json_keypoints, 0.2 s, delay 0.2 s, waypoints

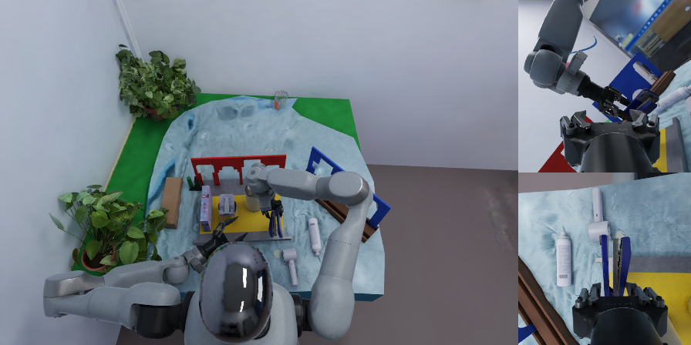R 449 -107 154, -7 -24 -97, -7 97 -23, 46. L 364 32 249, 61 -79 4, -52 -43 -74, 82. Camera -132 -40 1397, 55 1 -84, 2 -100 1
{"right": {"points": [457.1, -77.8, 270.5, 451.4, -138.6, 162.0, 446.6, -74.5, 146.5]}, "left": {"points": [291.4, 126.8, 244.7, 338.2, 9.8, 211.5, 390.7, 53.6, 286.9]}}

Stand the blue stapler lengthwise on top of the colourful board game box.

{"right": {"points": [430.4, -91.0, 322.6, 413.7, -140.8, 210.5, 413.4, -81.4, 200.4]}, "left": {"points": [291.1, 116.2, 249.6, 325.3, -4.9, 215.2, 373.9, 28.4, 299.2]}}
